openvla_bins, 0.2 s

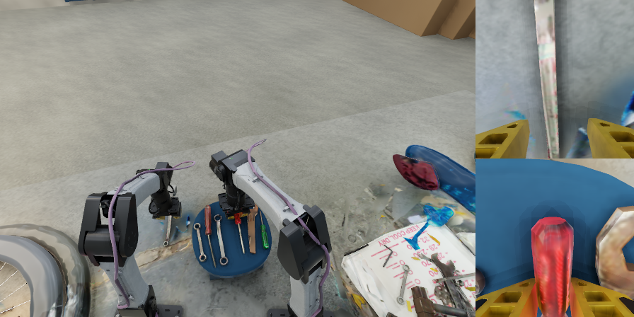R -4 185 746, 1 70 71, 98 -16 15, 21. L -262 223 875, 0 67 74, 100 -6 6, 42. Camera 837, 1 -67 -75

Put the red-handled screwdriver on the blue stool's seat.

128 130 130 129 128 129 0 128 131 131 128 128 128 116
